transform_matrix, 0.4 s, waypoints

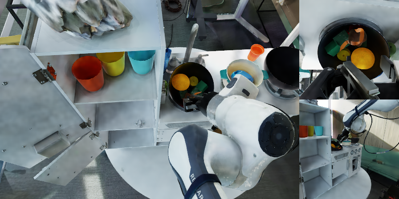R 666 55 94, 59 16 -79, -21 98 4, 51. Camera 364 201 682, 45 1 -89, 1 -100 0
matrix: -0.783 -0.209 0.586 0.666 -0.140 0.977 0.161 0.055 -0.606 0.044 -0.794 0.094; gripper: 0.051

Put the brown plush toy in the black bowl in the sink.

matrix: -0.785 -0.229 0.576 0.613 -0.182 0.973 0.139 0.048 -0.593 0.005 -0.805 0.128
